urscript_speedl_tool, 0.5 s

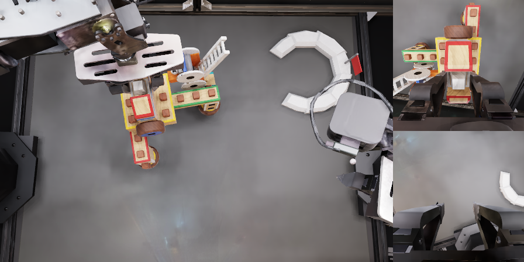R 219 425 14, -25 97 2, 38 8 92, 39. L -94 487 148, -2 100 -1, -98 -2 -18, 31. Camera 712, 0 99 14, 100 0 0

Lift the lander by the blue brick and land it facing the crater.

speedl(in_tool([0.000, 0.000, 0.000, 0.00, 0.00, 0.00]), a=5) # right
rq_move(78) # right
speedl(in_tool([0.000, 0.003, 0.030, 0.00, 0.00, 0.00]), a=5) # left
rq_move(255) # left
